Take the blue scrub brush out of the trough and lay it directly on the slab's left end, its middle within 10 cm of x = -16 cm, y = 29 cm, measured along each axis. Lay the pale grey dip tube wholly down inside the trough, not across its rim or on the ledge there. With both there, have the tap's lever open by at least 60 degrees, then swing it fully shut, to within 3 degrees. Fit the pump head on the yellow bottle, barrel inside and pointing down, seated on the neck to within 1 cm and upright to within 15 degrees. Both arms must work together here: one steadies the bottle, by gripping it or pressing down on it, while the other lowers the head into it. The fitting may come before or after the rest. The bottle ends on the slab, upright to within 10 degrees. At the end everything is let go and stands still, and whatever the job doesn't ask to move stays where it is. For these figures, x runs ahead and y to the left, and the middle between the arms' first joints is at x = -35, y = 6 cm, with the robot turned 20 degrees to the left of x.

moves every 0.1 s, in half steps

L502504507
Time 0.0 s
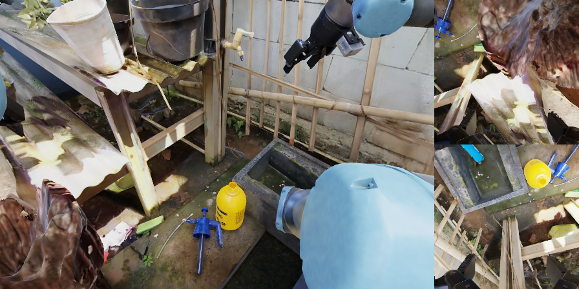C540 R559565412476587543413500451087 L400564329479588543411501455088

L508512524496504499500
L516528553493508495500
L527546581488512493500
L537564604486514492500
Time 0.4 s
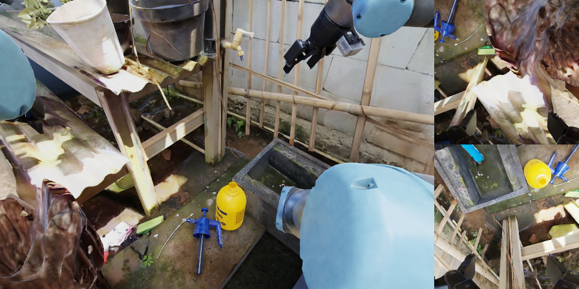C540 R559565412476587543413500451087 L404570339484590539409501459088

L549584622482518491500
L563604636481520488500
L577626644477522487500
L590648644475524486500
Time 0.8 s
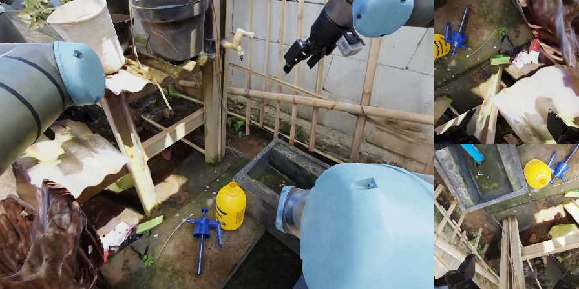C540 R559565412476587543413500451087 L415590364495596529404504471088

L603670639473526487500
L614688628473526487500
L626704613471524487500
L630718591471524487500
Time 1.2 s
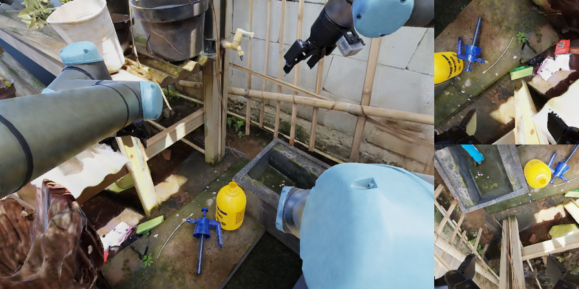C540 R559565412476587543413500451087 L436624386506599512401508485088

L634728569468524488500
L632732542470524488500
L629732520470522488500
L619726497472520489500
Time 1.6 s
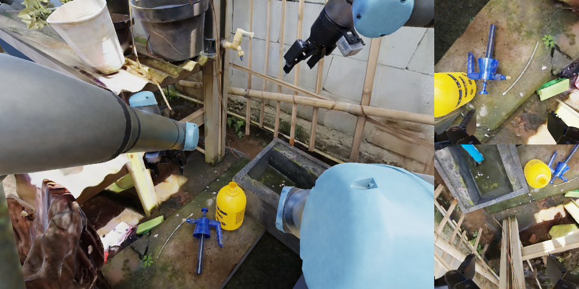C540 R559565412476587543413500451087 L460666394514599491401514498088

L609714480473518492500
L595698464474516494500
L582676455478514496500
L566652452481512495500
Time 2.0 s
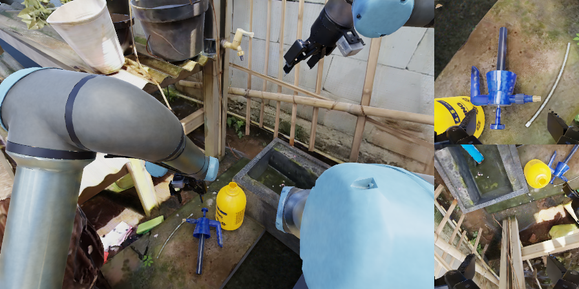C540 R559565412476587543413500451087 L477701387516595475402518505088

L550622455484510496500
L535590464488508498500
L522554476494504500500
L511524489
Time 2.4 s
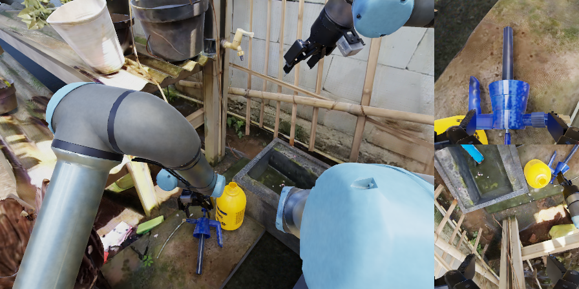C540 R559565412476587543413500451087 L483715382516593468402520508088

L503508497
L501504498
hold
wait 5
L502510494499500504500
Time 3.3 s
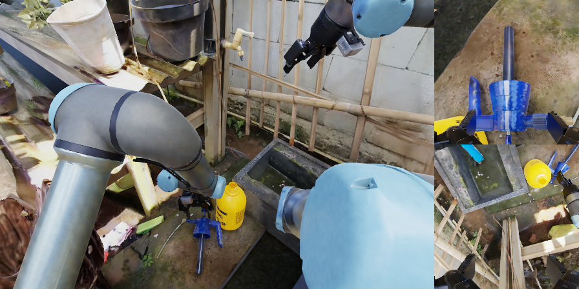C540 R559565412476587543413500451087 L483716381516593468402520507088

L504522491500498506500
L505530487500498511500
L505530487500498511500
L504528489498498510500
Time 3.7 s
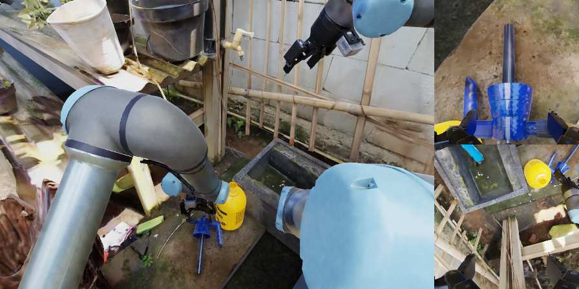C540 R559565412476587543413500451087 L484721379511594468401514506088

L502528488
L502530490
L502532488
L502532488
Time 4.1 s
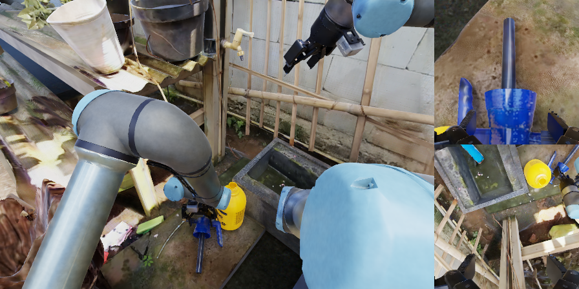C540 R559565412476587543413500451087 L485727378510594467401512506088

L502530488
L502530488
L502528488
L502524490
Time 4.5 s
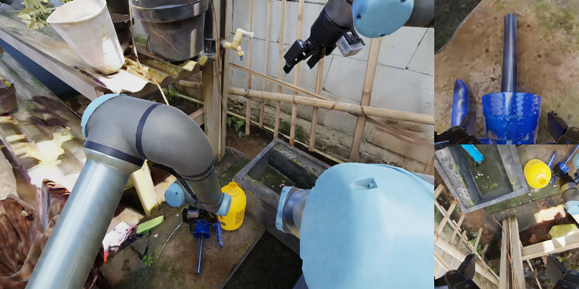C540 R559565412476587543413500451087 L485732376510594467401512506088

L502522490
L501518492
L500514494
L499506497500500500460
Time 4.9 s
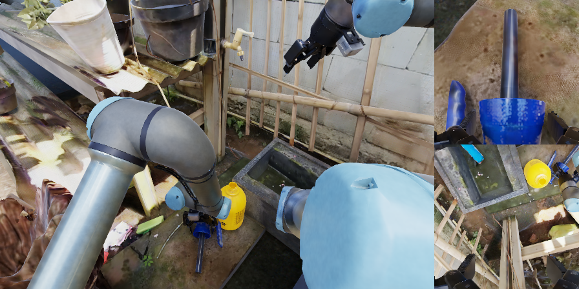C540 R559565412476587543413500451087 L485735375510594467401512506088

L501502498500500500460
L501500498500500500460
L501500498500500500460
L498500499500500500460
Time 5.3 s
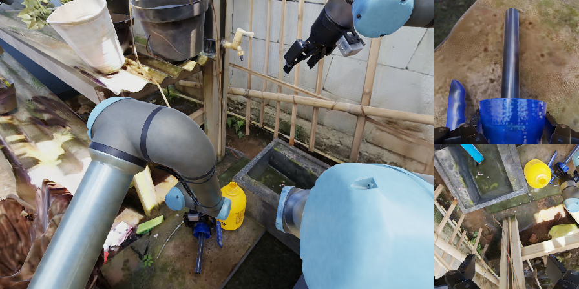C540 R559565412476587543413500451087 L485735375510594467401513506072

L498500499500500500460
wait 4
L499488497
L499476497
L500466500
L501464503
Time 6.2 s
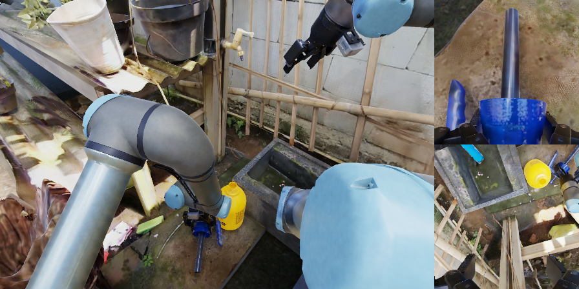C540 R559565412476587543413500451087 L485731374510594467401512506072

L499464502
L500462500
L499466502
L499478502
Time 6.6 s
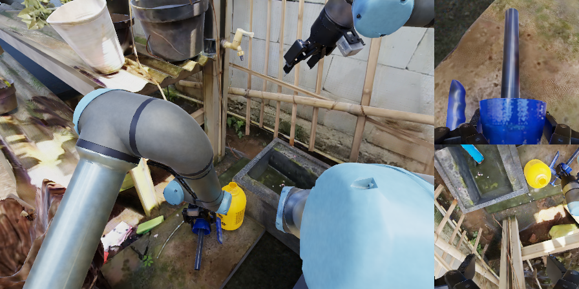C540 R559565412476587543413500451087 L485726374510594467401512506072

L499492502
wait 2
R499504504497500501500
R499518514492504505500
R495538528483508511500
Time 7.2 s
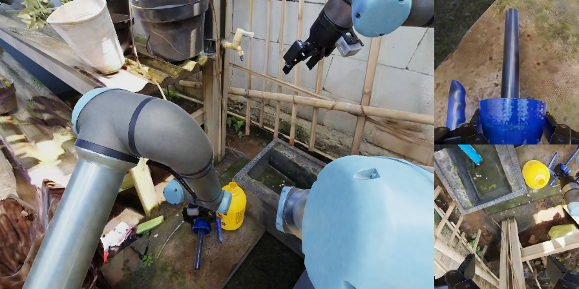C540 R559567414475588541412497453087 L485725374510594467401512506072

R492562544472514517500
R487582555462516520500
R482604562455522523500
R476624562446524522500
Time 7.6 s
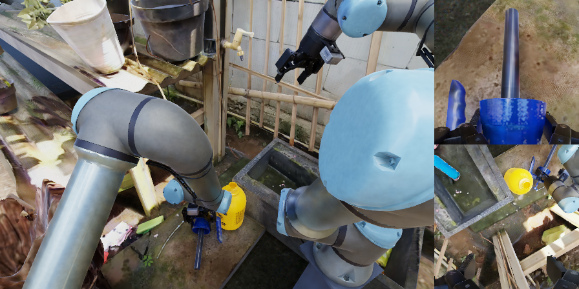C540 R557583424468592522409476466087 L485725374510594467401513506072

R469644559440528522500
R461660551433530517500
R455674538430532514500
R449684525427534510500
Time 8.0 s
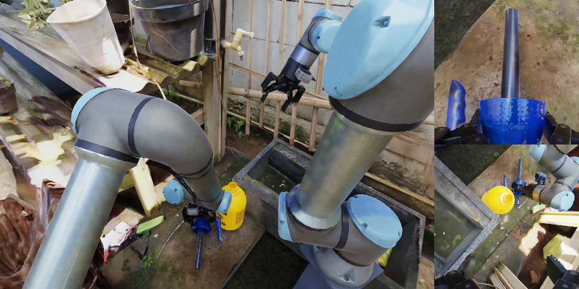C540 R550613432459591490409459499087 L485725374510594467401513506072

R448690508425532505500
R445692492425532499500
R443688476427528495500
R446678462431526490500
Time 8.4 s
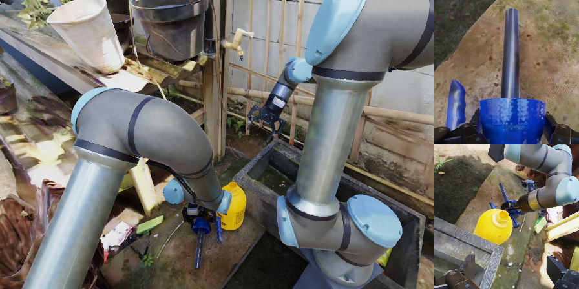C540 R540647430454579459412467535087 L485725374510594467401513506072

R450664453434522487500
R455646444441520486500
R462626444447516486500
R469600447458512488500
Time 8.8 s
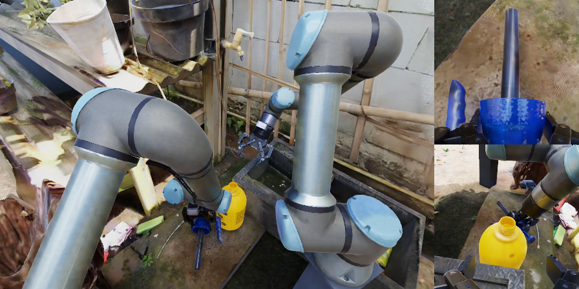C540 R532673420454563438416491553087 L485725374510594467401513506072

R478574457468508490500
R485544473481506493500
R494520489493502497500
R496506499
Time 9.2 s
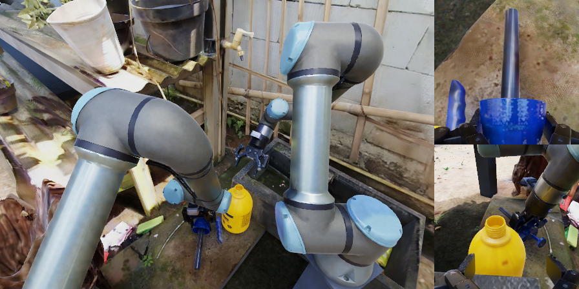C540 R530680415454558432417500556087 L485725374510594467401513506072

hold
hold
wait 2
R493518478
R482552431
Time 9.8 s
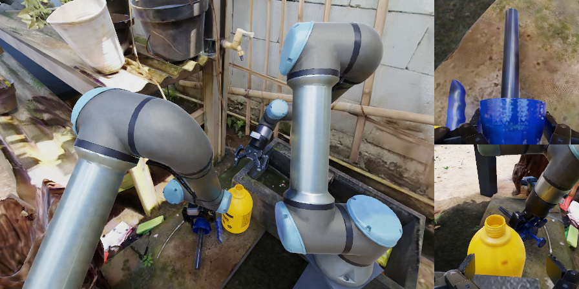C540 R529682413454558432417500556087 L485725374510594467401513506072

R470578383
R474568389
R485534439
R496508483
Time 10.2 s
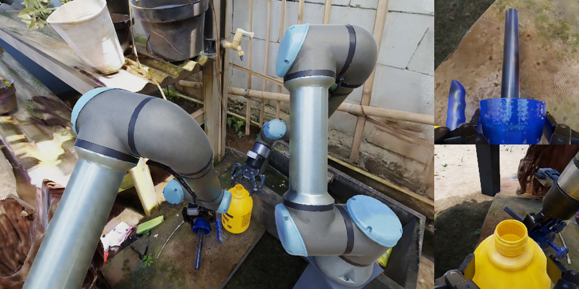C540 R525692398454558432417500556087 L485725374510594467401513506072

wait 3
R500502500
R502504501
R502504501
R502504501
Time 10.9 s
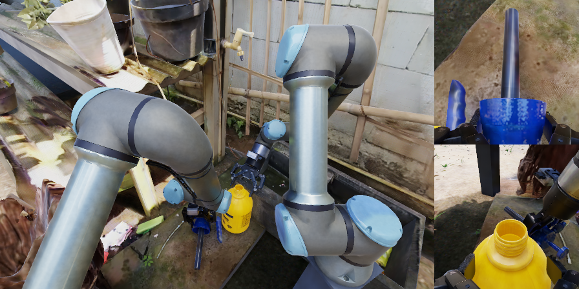C540 R525693398454558432417500556087 L485725374510594467401513506072

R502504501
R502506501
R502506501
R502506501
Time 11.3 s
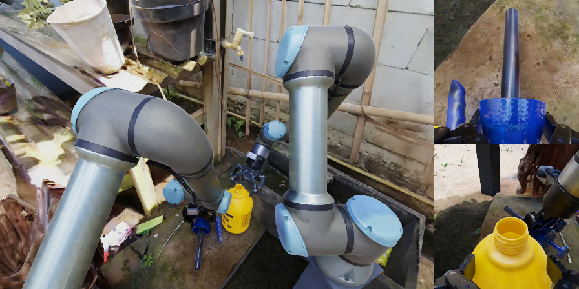C540 R525694398454558432417500556087 L485725374510594467401513506072

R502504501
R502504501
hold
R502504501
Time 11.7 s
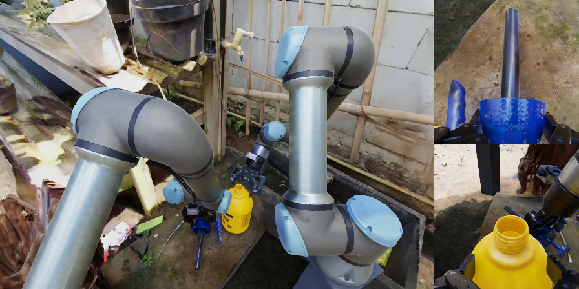C540 R525694398454558432417500556087 L485725374510594467401513506072

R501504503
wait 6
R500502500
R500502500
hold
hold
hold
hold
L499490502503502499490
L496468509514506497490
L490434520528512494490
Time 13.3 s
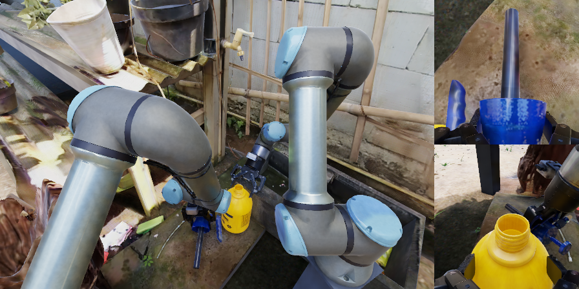C540 R525695398454558432417500556087 L485722375510595472401513508072

L484400526542516491490
L477370527552520488490
L469350520560522489490
L461334511566524491490
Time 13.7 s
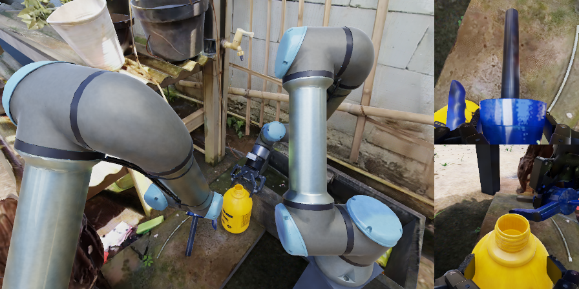C540 R525695398454558432417500556087 L480698379515599503404514525072

L457328496567522494490
L451330483566520496490
L451344472561516498490
L455366467554514499490
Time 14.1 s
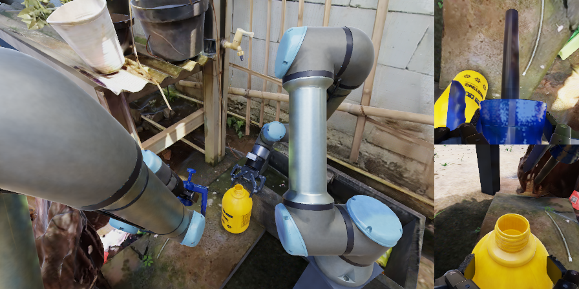C540 R525695398454558432417500556087 L472668376521589540409503541072

L465398469540510501490
L476436478525506501490
L488472491511502500490
L496494499
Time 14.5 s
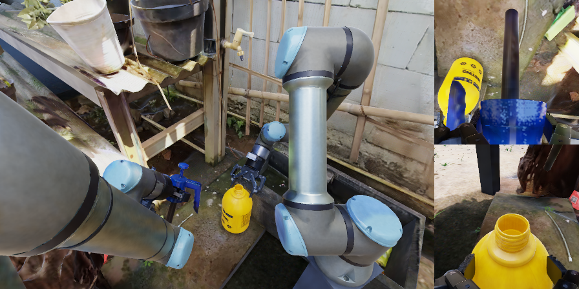C540 R525695398454558432417500556087 L467657373522583552410496544072

hold
hold
hold
L524492520505502498490
L583466569518506492490
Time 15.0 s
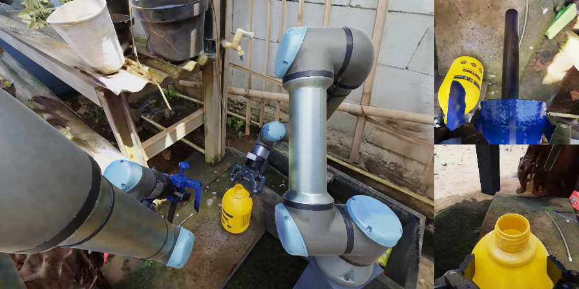C540 R525695398454558432417500556087 L470656375523581554410496544072

L665434622535510481490
L733412642546514471490
L759408622547516462490
L739418582538514463490
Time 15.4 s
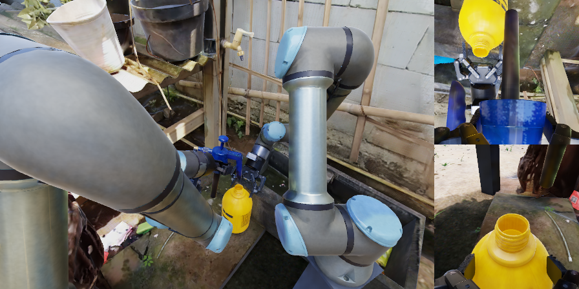C540 R525695398454558432417500556087 L510641398541558570414500551072

L668446542525510473490
L580476514511504487490
L520496503
hold
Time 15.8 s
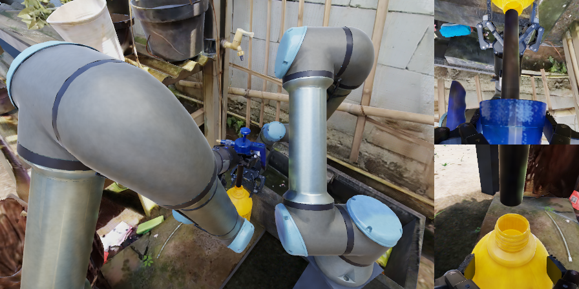C540 R525695398454558432417500556087 L525636401548549573416503554072

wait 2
R500502500 L497512501505500498490
L497524501513500494490
L496526499510500495490
R500502500 L498518499
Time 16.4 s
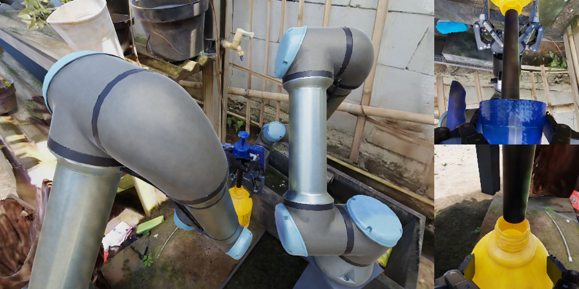C540 R525695398454558432417500556088 L525639401549544575416502554072

L501512498
L500512500
L500516500
L500518500
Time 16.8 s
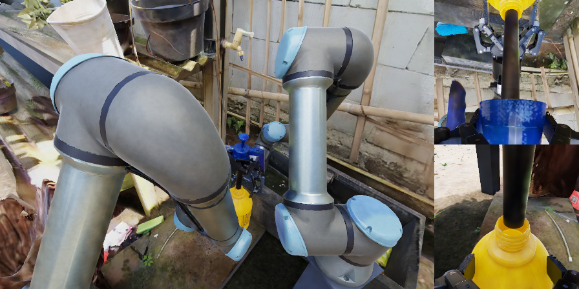C540 R525695398454558432417500556088 L525642401549544575416502554072

L500524500
L501528498
L500532500
L500534500
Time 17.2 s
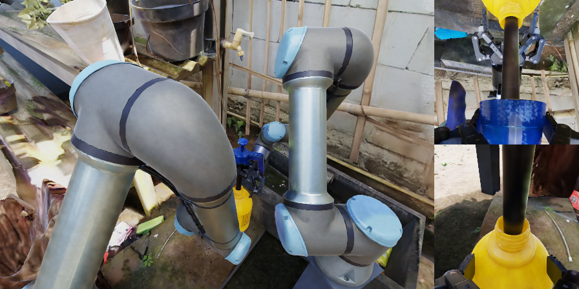C540 R525695398454558432417500556088 L525647401549544575416502554072

L502532501
L501532498
L501530498
L501532498
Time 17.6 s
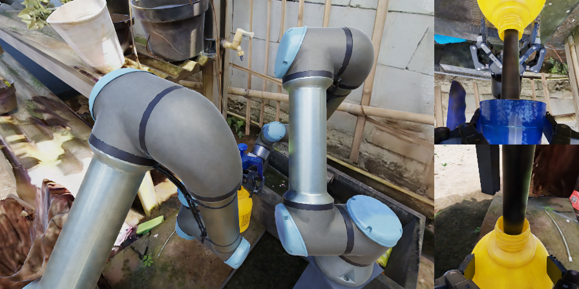C540 R525695398454558432417500556088 L525653401549544575416502554072

L502532501
L502534501
L502532501
L501532498
